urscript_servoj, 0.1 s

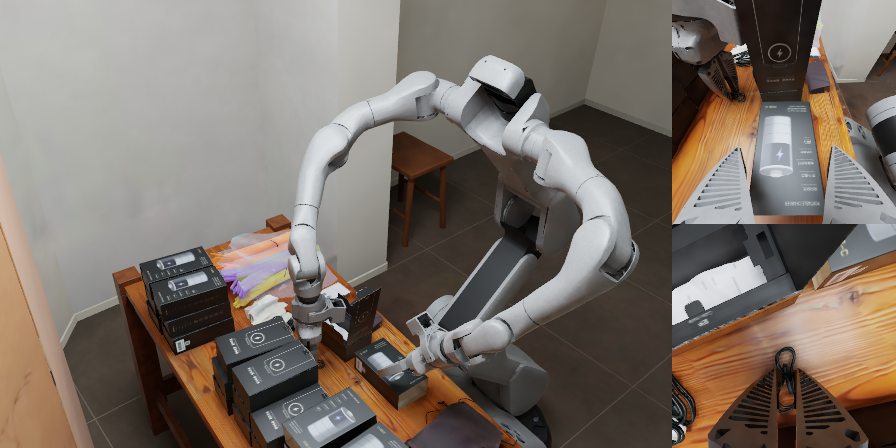R joints 28 -18 -118 -63 -12 22 53, 514 -79 15, 0 0 -100, 29 96 0, 23. L joints -48 66 149 -109 -43 -8 -24, 363 110 96, 2 -66 -75, -100 -4 0, 113. Base. Head 0 49. Camera 1180 1017 1353, -47 -68 -56, -83 56 0
servoj([0.4804, -0.3140, -2.0583, -1.0939, -0.2079, 0.3767, 0.9323]) # right
rq_move(206) # right
servoj([-0.8315, 1.1575, 2.6086, -1.8938, -0.7581, -0.1379, -0.4154]) # left
rq_move(14) # left
set_base([0.000, 0.000, 0.0000])
set_head([0.0000, 0.8584])

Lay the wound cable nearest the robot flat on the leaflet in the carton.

servoj([0.4804, -0.3141, -2.0583, -1.0962, -0.2078, 0.3768, 0.9323]) # right
rq_move(210) # right
rq_move(12) # left
set_base([0.000, 0.000, 0.0006])
